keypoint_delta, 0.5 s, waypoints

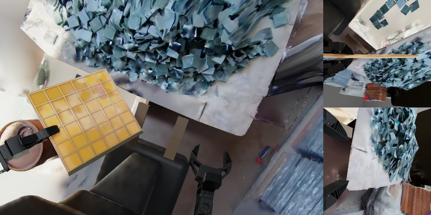R 116 818 -131, 20 58 79, 97 -3 -23, 94. L -445 708 -68, 68 61 41, 51 -79 33, 6. Camera 938, -9 100 2, 100 9 0

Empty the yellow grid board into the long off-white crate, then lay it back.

L550522553537478439543472452
